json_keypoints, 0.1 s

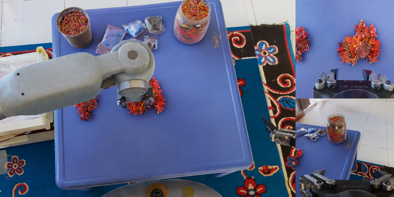R 302 -334 191, 78 22 -58, 26 -97 -1, 104. L 375 32 101, 0 0 -100, -1 -100 0, 52. Camera 117 26 994, 29 -3 -96, -11 -99 0
{"right": {"points": [207.6, -360.0, 260.6, 285.5, -274.0, 191.6, 317.7, -393.3, 189.9]}, "left": {"points": [374.9, 31.7, 220.8, 374.7, -4.5, 100.8, 375.4, 67.7, 100.7]}}

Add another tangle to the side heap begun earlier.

{"left": {"points": [395.6, 28.4, 212.6, 396.5, -7.7, 92.6, 395.0, 64.6, 92.6]}}
